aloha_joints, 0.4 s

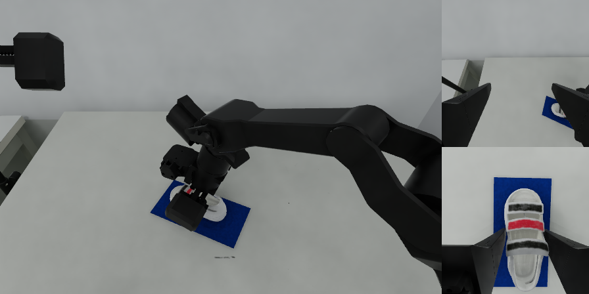R joints 45 131 103 -45 -6 -20, 343 74 41, 13 28 -95, 91 -40 0, 47. L joints 0 71 81 -49 0 1, 351 298 329, 77 0 -63, -1 -100 -1, 86. Camera 2 17 523, 72 1 -69, 1 -100 -1
[0.001, 1.237, 1.416, -0.861, 0.007, 0.014, 1.00, 0.784, 2.280, 1.797, -0.791, -0.111, -0.350, 0.55]

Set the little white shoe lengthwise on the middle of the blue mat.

[0.001, 1.237, 1.416, -0.861, 0.007, 0.014, 1.00, 0.785, 2.287, 1.775, -0.761, -0.111, -0.349, 0.49]
